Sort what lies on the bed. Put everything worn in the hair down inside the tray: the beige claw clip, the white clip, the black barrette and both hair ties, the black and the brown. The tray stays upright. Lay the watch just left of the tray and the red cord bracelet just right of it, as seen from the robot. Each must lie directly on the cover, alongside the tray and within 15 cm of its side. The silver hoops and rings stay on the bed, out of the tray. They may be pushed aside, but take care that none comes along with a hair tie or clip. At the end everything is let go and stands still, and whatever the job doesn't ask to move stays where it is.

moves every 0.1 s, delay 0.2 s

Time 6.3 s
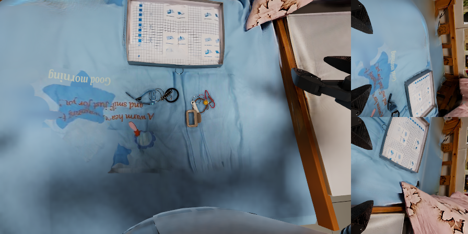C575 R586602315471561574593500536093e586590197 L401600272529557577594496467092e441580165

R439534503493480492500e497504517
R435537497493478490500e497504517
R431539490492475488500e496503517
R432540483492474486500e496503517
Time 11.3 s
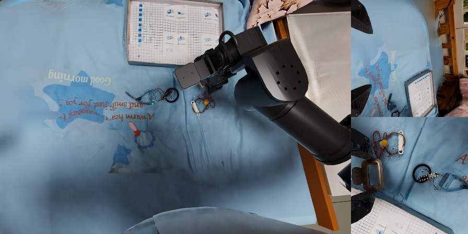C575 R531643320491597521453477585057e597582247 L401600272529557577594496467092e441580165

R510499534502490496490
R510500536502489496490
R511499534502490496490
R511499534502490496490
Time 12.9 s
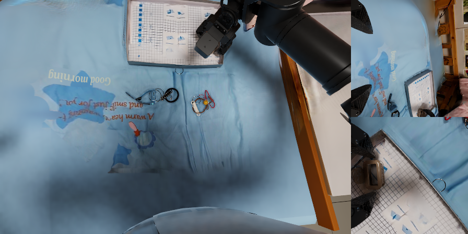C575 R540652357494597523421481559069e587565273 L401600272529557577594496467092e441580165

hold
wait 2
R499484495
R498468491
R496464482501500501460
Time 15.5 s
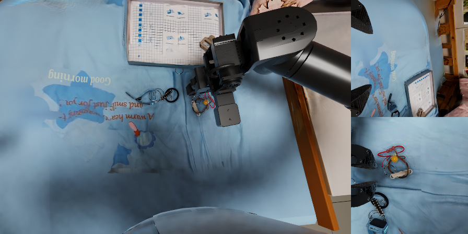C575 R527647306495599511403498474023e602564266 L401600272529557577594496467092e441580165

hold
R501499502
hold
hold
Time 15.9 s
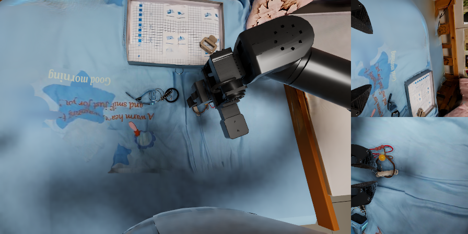C575 R528648300496600509406499465023e603564266 L401600272529557577594496467092e441580165

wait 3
R502514498500498500500
R503528495500496500500
R502530494499497500500
R498524495
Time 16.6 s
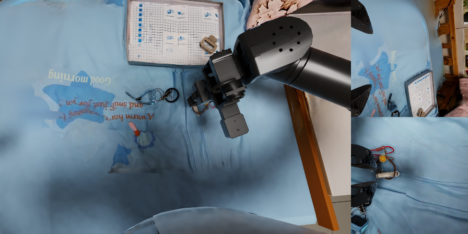C575 R529651301496599510407500464023e603564266 L401600272529557577594496467092e441580165

R498512498500499500478
R498505497500499500478
R497501497499499500486
R497501497
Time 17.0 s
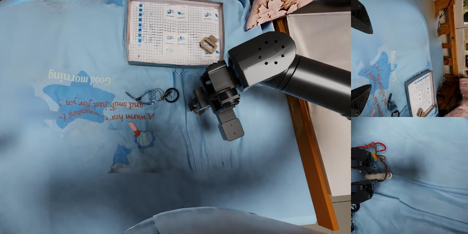C575 R530659300496599510407500462008e601566266 L401600272529557577594496467092e441580165

R498501498
hold
R497497503503500502500
R495493507506500503500
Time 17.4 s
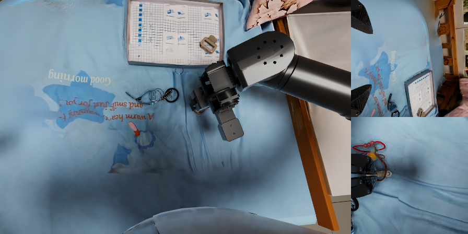C575 R529659300496600509408500462000e601566266 L401600272529557577594496467092e441580165

R496489510509500504500
R495487513511500505500
R493482515510500505500
R492477518509500505500
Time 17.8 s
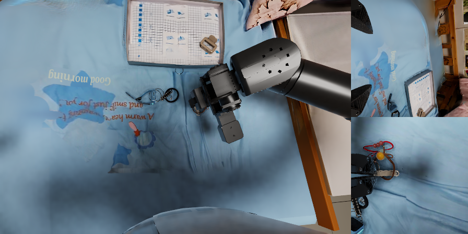C575 R527656303492598519408500461000e604566264 L401600272529557577594496467092e441580165

R490469524508501504500
R491464526506501502500
R493474519503500502500
R496489508
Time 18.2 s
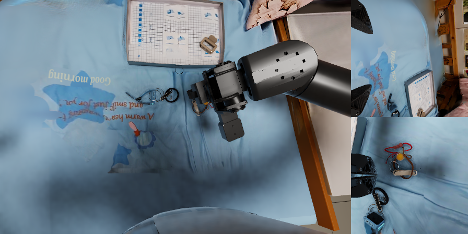C575 R524646310487594530408500461000e607564263 L401600272529557577594496467092e441580165

hold
hold
hold
R505510490497501494522
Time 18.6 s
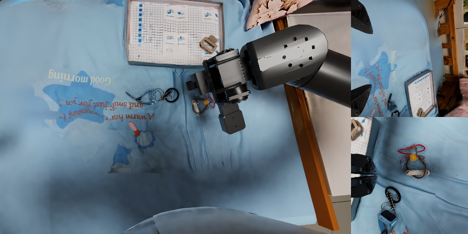C575 R523642314485594532408499461000e606563265 L401600272529557577594496467092e441580165

R510521480494502489522
R506523476493501490519
R507524476493501490507
R509526475493501488500
R507524475493501489500
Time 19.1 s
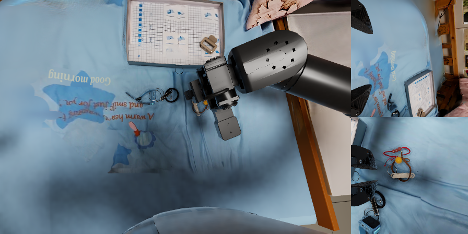C575 R526647308497596527407507463021e602565266 L401600272529557577594496467092e441580165

R504521487496500494500
R502520498
R502513501499500500479
R500505498499500500479
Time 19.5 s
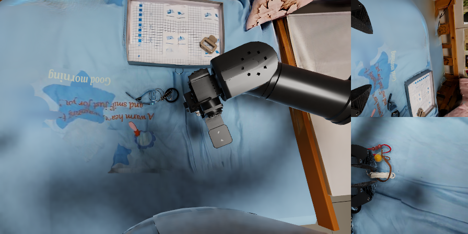C575 R529657301510598519408517463022e596568266 L401600272529557577594496467092e441580165

R499500499500500500486
R499500499500500500494
R499500499500500500494
R499500499500500500494
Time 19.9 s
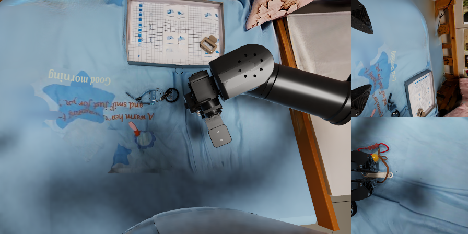C575 R530659301510598519409516463008e595569266 L401600272529557577594496467092e441580165

R497497503501500502494
R495493507503500503494
R496489512506499506494
R495487515507499509494
R496482517507499510494
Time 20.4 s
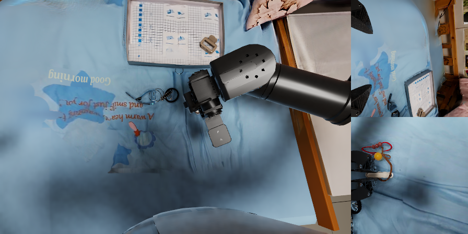C575 R528658303506597522408514463008e597568266 L401600272529557577594496467092e441580165

R493477520507499511494
R492469524505499510494
R492463526503499509494
R495474520503500505494
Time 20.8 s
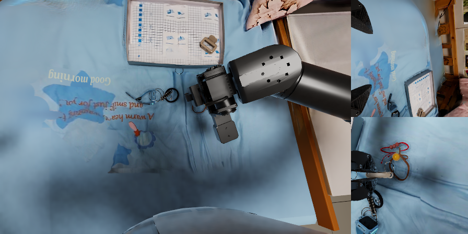C575 R525652308493595530408505462008e603566264 L401600272529557577594496467092e441580165

R500489510
hold
hold
hold
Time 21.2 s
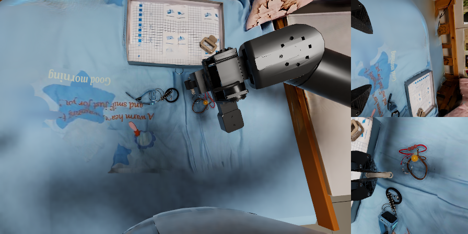C575 R523642315486594533408500462008e605562266 L401600272529557577594496467092e441580165

R502501516499502500494
R503502531498505500494
R502500541498507501494
R500498526499504501494
R502498526499504500494
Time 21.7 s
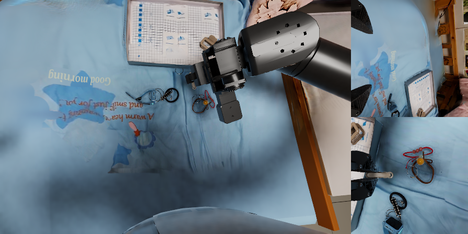C575 R524644322487594531406499466008e603562268 L401600272529557577594496467092e441580165

R501501531498505500494
R502499540498506501494
R501498525499504501494
R502498526499504500494
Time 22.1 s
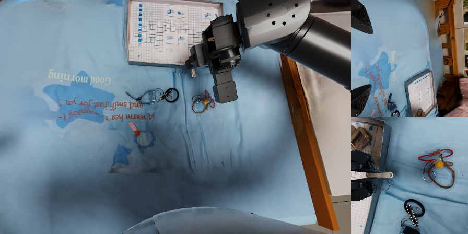C575 R524644333489595529404497472008e597560273 L401600272529557577594496467092e441580165

R500501531498505500494
R502499540498507500494
R502499526499504500494
R502506523500503500494
